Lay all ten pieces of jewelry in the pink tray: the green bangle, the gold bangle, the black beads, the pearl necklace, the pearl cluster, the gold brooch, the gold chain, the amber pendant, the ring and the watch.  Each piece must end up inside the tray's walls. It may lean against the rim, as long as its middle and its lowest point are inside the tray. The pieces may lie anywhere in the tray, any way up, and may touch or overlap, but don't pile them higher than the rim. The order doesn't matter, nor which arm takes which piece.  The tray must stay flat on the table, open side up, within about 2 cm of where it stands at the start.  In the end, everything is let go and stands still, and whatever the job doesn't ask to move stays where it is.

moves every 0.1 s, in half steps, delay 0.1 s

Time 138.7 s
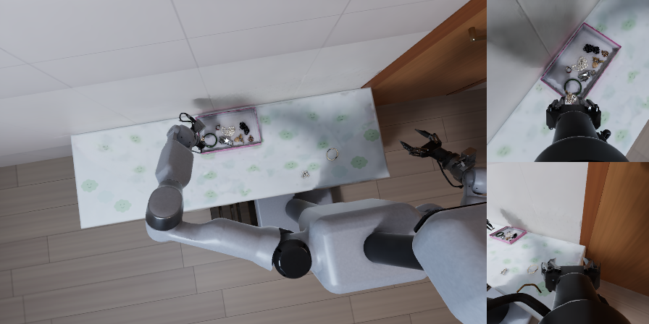C585 R678765304456562565584503554088e692709167 L452805302511599512573500432035e449668227

L506500529504496497500
L505502527
L505502527504496499500
L504500520
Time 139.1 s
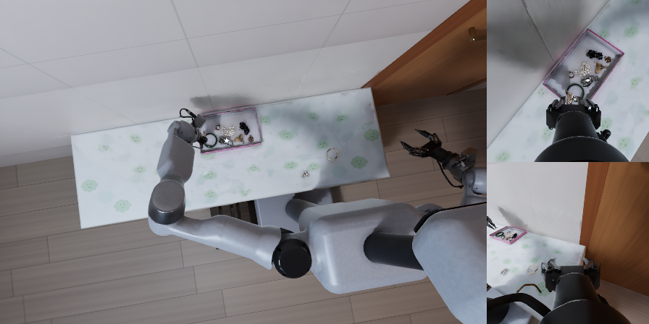C585 R678765304456562565584503554088e692709167 L454805308513598514575500434035e450669231

L501502518502498500500
L503504526502496498500e509500525
L506506531
L501506528502496500500
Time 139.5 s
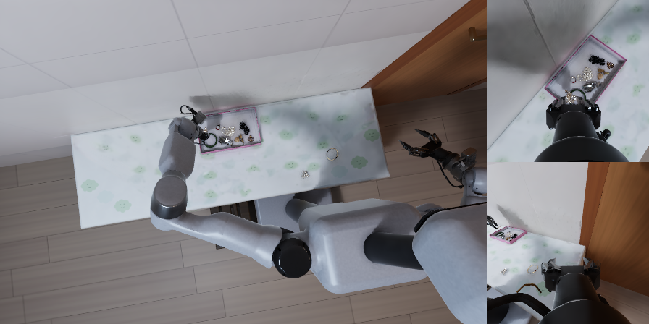C585 R678765304456562565584503554088e692709167 L455805313514598516576499435035e451670234

L503506528504496499500
L503506528504496499500
L506506529504496497500
L506504529
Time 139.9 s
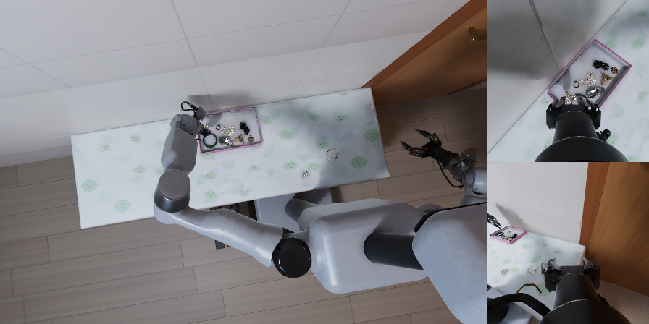C585 R678765304456562565584503554088e692709167 L457806318515597518578500437035e453671238

L501502518502498500500
L502510508
L498520502502498500500
L499524504
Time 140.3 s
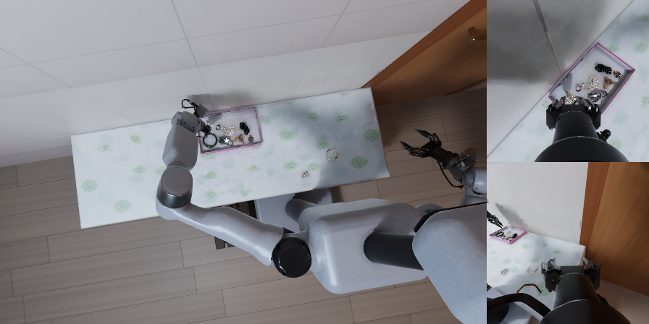C585 R678765304456562565584503554088e692709167 L457808321515597519579500438035e454672241

L499520504502498500500e507504517
L499518506e509502517
L494516501
L494514503
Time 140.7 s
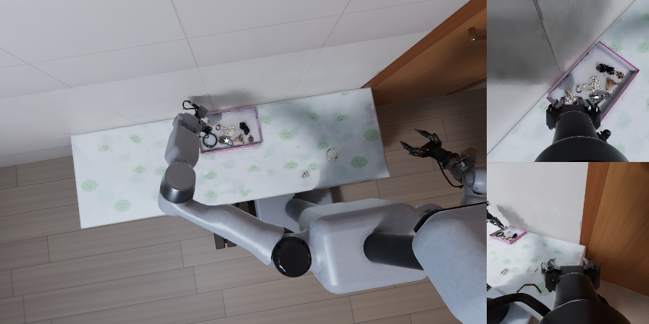C585 R678765304456562565584503554088e692709167 L458811322516597521579500439035e455674243

L496514501500498500500
L498512502
L499510504
L499510504
